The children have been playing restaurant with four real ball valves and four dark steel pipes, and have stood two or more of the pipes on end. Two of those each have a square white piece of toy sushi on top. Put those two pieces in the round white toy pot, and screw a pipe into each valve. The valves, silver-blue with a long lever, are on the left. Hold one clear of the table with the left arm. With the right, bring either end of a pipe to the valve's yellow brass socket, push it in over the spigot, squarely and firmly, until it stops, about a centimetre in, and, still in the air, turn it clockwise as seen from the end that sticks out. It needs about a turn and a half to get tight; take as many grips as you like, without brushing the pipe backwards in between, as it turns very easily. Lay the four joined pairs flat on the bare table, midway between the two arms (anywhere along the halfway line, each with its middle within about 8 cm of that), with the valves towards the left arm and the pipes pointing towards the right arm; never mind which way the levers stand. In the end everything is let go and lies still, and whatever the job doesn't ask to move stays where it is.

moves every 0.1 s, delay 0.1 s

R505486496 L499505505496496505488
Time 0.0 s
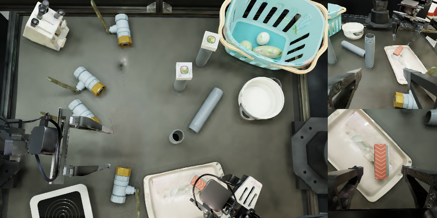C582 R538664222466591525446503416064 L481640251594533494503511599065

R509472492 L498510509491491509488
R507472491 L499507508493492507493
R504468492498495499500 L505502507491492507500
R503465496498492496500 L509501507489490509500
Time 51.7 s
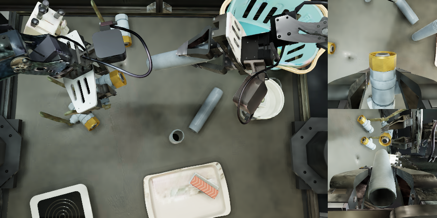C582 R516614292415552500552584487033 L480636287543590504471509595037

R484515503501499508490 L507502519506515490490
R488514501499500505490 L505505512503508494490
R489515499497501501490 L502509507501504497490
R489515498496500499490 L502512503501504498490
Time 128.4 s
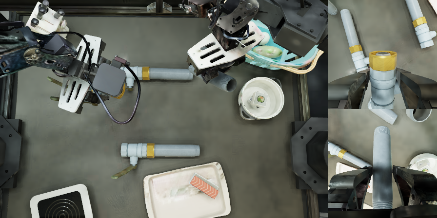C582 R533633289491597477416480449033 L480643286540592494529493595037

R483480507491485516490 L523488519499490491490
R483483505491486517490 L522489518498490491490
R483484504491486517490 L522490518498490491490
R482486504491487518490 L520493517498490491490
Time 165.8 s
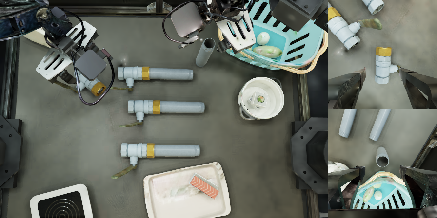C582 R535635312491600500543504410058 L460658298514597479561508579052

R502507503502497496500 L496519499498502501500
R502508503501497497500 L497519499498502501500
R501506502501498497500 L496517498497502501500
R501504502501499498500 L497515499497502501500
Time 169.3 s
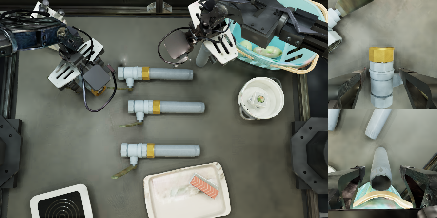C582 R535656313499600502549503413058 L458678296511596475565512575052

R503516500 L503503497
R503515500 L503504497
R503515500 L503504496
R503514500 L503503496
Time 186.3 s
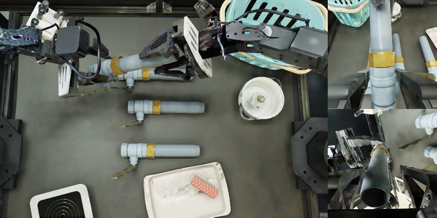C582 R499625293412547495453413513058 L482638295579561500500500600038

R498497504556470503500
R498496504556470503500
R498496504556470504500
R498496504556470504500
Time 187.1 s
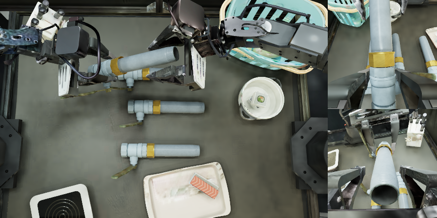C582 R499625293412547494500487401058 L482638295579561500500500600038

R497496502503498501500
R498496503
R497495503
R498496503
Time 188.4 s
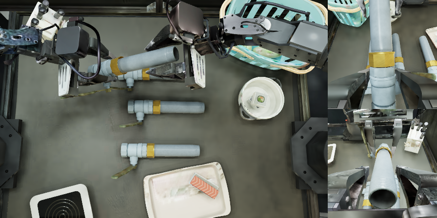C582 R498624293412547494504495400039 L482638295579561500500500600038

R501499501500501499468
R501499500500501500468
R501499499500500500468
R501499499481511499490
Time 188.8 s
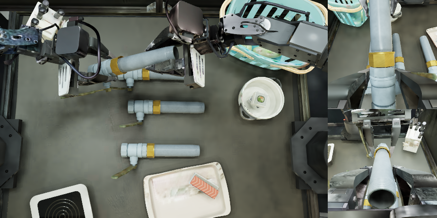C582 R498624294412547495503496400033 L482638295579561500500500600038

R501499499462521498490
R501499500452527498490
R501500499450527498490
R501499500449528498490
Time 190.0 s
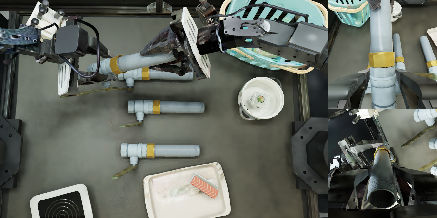C582 R498624295412547495457425550033 L482638296579561501499500600038

R502503499450527497490
R503503500450528497490
R503503498450528497490
R502503498450528497490
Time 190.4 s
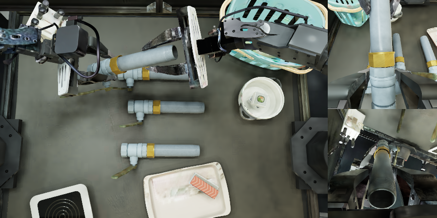C582 R498624296411546495482476596033 L482638296579561501499500600038

R503504499449527497490
R503503498450527497490
R503503499449527497490
R502503498467517498490
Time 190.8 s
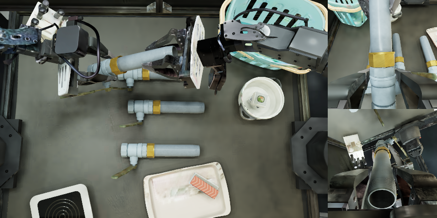C582 R498625295412546495516540590033 L482638295579561500500500600038

R502502499486508499490
R502502499495503499490
R502502500496503499490
R502501500496502500490
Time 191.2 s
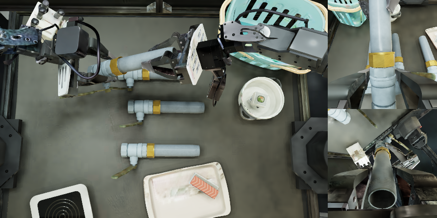C582 R498625295412547495525555580033 L482638295579561500500501600038

R501501500497502500490
R501502501497502500490
hold
R501501500
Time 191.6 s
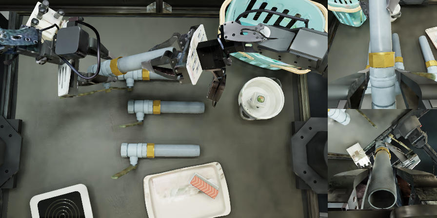C582 R498625295412547495525556579033 L482638295579561500500500600038

R501502500
R502501500
R501502500
R501502500
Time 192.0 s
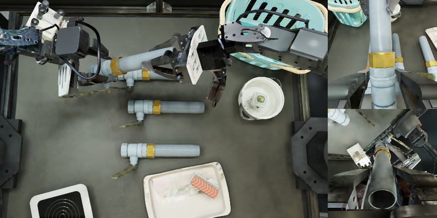C582 R498625295412546495526557578033 L482638295579561500500500600038

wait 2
R500501500490505499490
R500501500479511499490
R500501501484509499490
R500499501494503500490
hold
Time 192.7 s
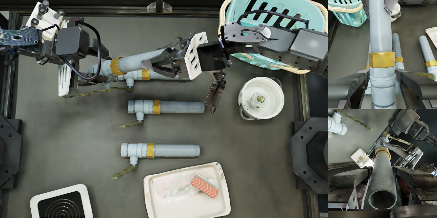C582 R499626294412547495533569564033 L482638295579561500500500600038

R500499502
hold
hold
hold
hold
R499499502
R499499502
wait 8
R500500501500501500527
R500500499500500500527
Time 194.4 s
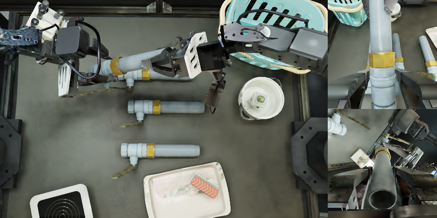C582 R499626295412546495533571562034 L482638295579561500500500600038

R500499500501500500522
R499499494502497500505
R498499492502497500500
R498499492502497500500
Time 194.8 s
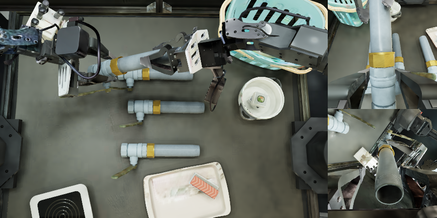C582 R499626297412547497535571561058 L482638295579561500500500600038

R498498493
R512492495 L490502508
R526485498 L479504518
R534481501 L472506524
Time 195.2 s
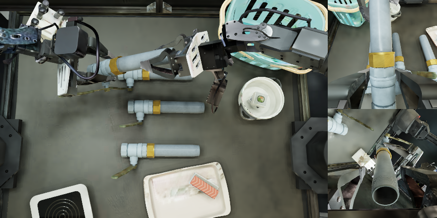C582 R499626295412547495534570563058 L482638295579561500501499600038

R539482505 L482515530497498506490
R540483504 L495522531496500511490
R538484504 L504525530496502513490
R525491504 L510524530497503513490
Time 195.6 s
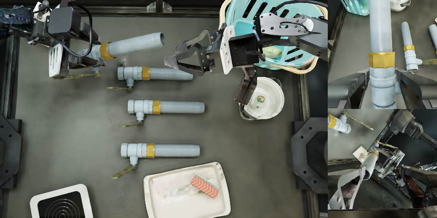C582 R513617294411546495532570564058 L475643306574567499501501600038

R512499503 L513525530498502513490
R505503501 L515525531498502513490
R503504501 L511518521499502509490
R503504502 L515518517499502509490
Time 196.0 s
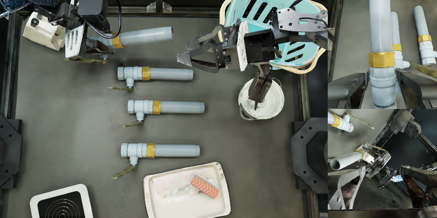C582 R517615295411546495533569564058 L478652317563578495502505600038

R503503502 L520521517499502510490
R502502502 L524525520499503511490
R501502502 L519516513499503508490
R501501502 L520517511499502509490
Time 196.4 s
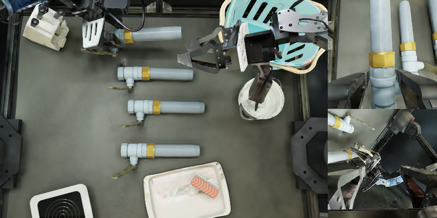C582 R517616295412547495533570563058 L484661324553585491503508600038

L525519511500502510490
L528522511500503511490
L523515507500503508490
L516513504500502505490
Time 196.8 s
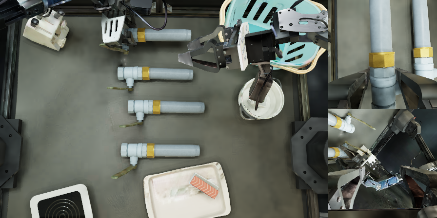C582 R518616295412547495534570563058 L490669328541590488504511599038

L511513502501501503490
L509513502
L508509501501501501490
L509505501502501501490
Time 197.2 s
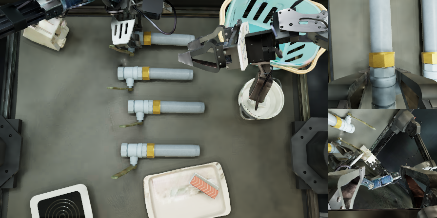C582 R518616295412547495534570563058 L493675328537592487505512599038

L508503500
L507502500
L507501500501500500490
L507501500
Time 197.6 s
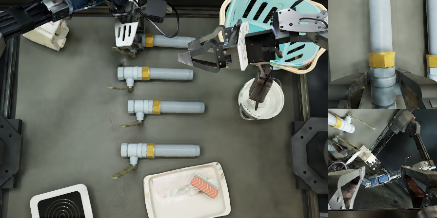C582 R518616295412547495534570563058 L494679329535593487505512599038

L506502499
L505502498501501501490
L505501498
L503500498
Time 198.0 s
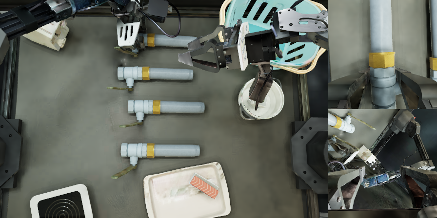C582 R518616295412547495534570563058 L495680329535593487505512599038

L502500497
L502500497
L502501497
L502500497
L502500498
L502500497
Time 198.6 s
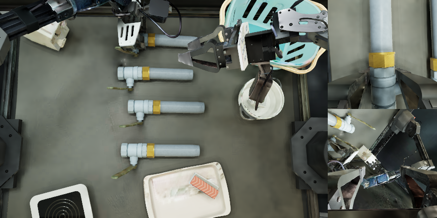C582 R518616295412547495534570563058 L496680329535593487505511599038

L502500498
L501500498
hold
hold
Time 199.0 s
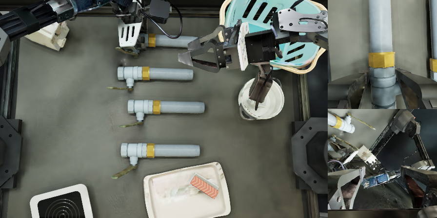C582 R518616295412547495534570563058 L496680329535593488506511599038

hold
L500493499
L498486499
L490487499
L483487501
L479487503
L480487506
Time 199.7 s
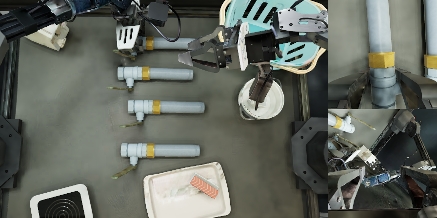C582 R518616295412547495534570563058 L494680326533593486507513599038

L481488510501498498490
L485488511501498498490
L489491510502498498490
L491494510502498498490
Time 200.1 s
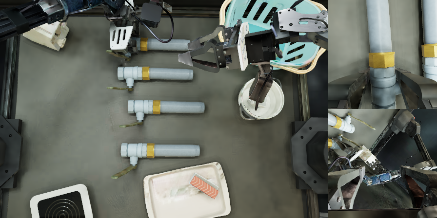C582 R518616295412547495534570563058 L490680326533593485507513599038

L492496509502498498490
L492498510501498499490
L492500509
L491499509
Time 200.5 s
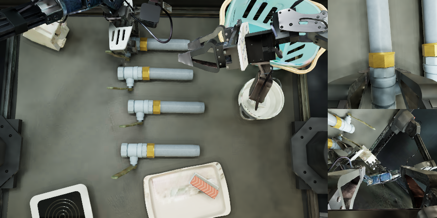C582 R518616295412547495534570563058 L490680326534593486507512599038

L491499509
L491499509
L491499509
L491499509
L492499509
L492500508
L492500508
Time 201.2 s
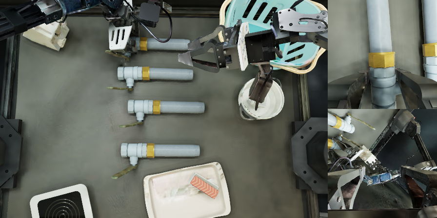C582 R518616295412547495534570563058 L490680327535593486507513599038

L493499506
L496499503
hold
hold
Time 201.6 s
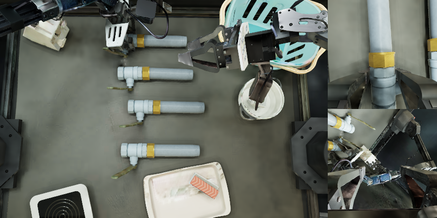C582 R518616295412547495534570563058 L488680329535593487506512599038

L501499498
hold
L501499498
hold
L501500498
L501499499
L501499499
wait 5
L502499499501500500516
L501501499500500500516
L501500499500500500513
L500502499
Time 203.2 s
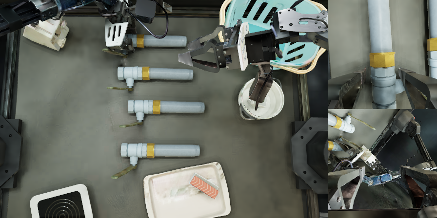C582 R518616295412547495534570563058 L487679329535593487506511599051

L500503498
L500502499
L500502499
L495480502
L490458506
L493452489503499503500
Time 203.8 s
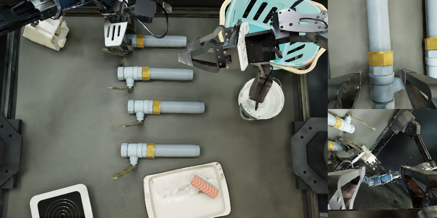C582 R518616295412547495534570563058 L487679328534593487506512599052

L497458474507497506500
L502475460507499507500
L508489454506501506500
L507498461504501505500
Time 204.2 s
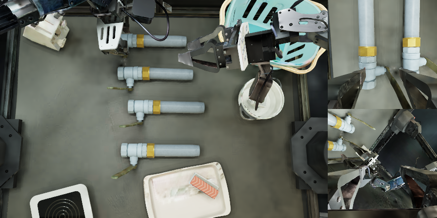C582 R518616295412547495534570563058 L485664320528596493501507600052

L504499473503500503500
L503506481503500503500
L504510486503500503500
L504512488502500503500
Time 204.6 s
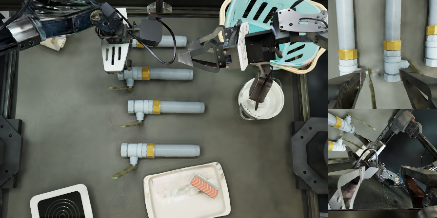C582 R518616295412547495534570563058 L487664310523597497500503600052

L504512489502500503500
L503511491
L503511492
L502512493501501502500
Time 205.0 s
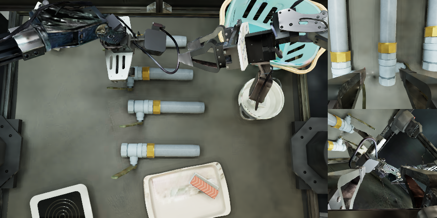C582 R518616295412547495534570563058 L488665307522598499500501600052

L502512493
L502513492501500503500
L502512494
L501511496
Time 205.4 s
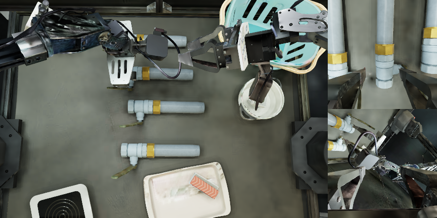C582 R518616295412547495534570563058 L489667305521598501499499600052

L500510498
L500510498
L499510498
L500510498
L500507498
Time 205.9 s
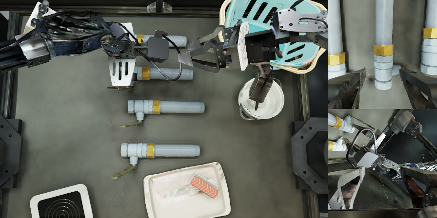C582 R518616295412547495534570563058 L489668305520598501499499600052

L500503499
L500502499
hold
hold
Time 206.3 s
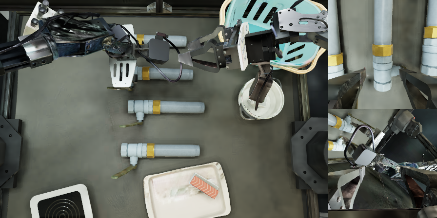C582 R518616295412547495534570563058 L489669304519598500500500600052

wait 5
L501505500
L503511500
L503516500
L504517499
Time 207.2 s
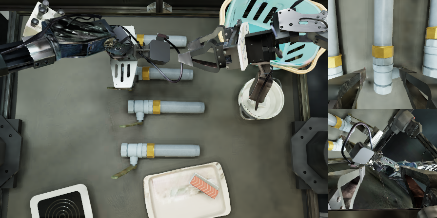C582 R518616295412547495534570563058 L489672305519598501500499600052

L504515498
L502512499
L502509499
L502509499
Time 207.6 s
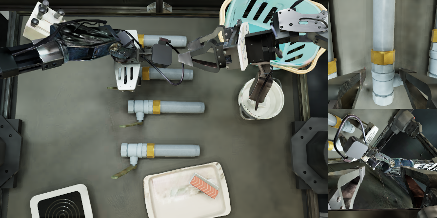C582 R518616295412547495534570563058 L490676305519598501500499600052

L501509499
L502509498
L502507498
L501504498
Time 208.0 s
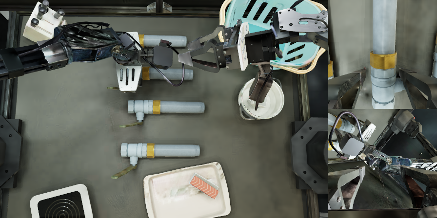C582 R518616295412547495534570563058 L491680305519598501499499600052

hold
hold
hold
hold
L499500500500500500460
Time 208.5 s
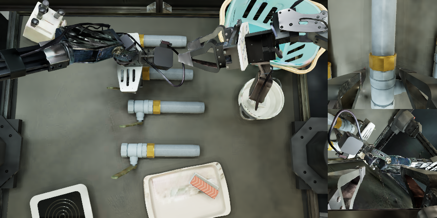C582 R518616295412547495534570563058 L491680304519598500499500600052

L500500500500500500460
L500500500500500500462
L500500500500500500464
L500500500500500500464
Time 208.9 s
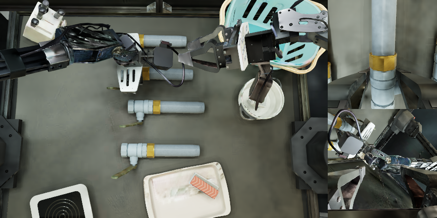C582 R518616295412547495534570563058 L491680304519598500499500600037

L500500500500500500464
R501489500504499501500 L500478501
R502477500508497502500 L500457501
R503474499510496503500 L501444501501500494490
R504476500510496503500 L505436503502499487490
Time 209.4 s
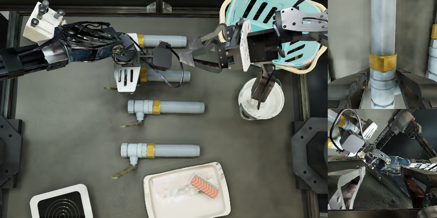C582 R518613295412547496532567567058 L489677303515599498500502600037

R504483500509497503500 L506439504503499484490
R504487501509497503500 L500443501502499483490
R505493500509497503500 L495445500502498482490
R506496500508498503500 L495447501502497482490
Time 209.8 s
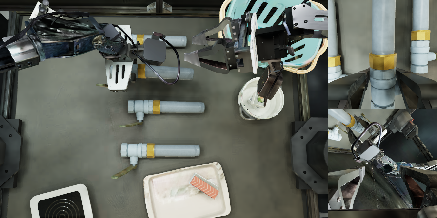C582 R519609295411545496527560575058 L489662301528596498502502600037

R508505500508498502500 L493447498502497480490
R508510499509497502500 L491450494501498479490
R506509500507498502500 L493457496501498482490
R506513500507498502500 L493466497501497482490
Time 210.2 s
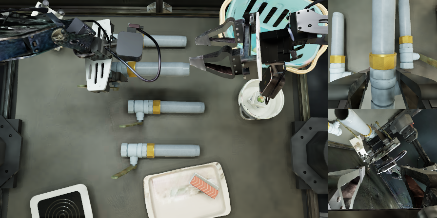C582 R521611294410543497522553582058 L486649298546589498502501600037

R506516500508498503500 L492474497501497482490
R505517501507499502500 L493477498501497483490
R504515501504499501500 L497484501500496485490
R503514501503499501500 L499491503500496488490
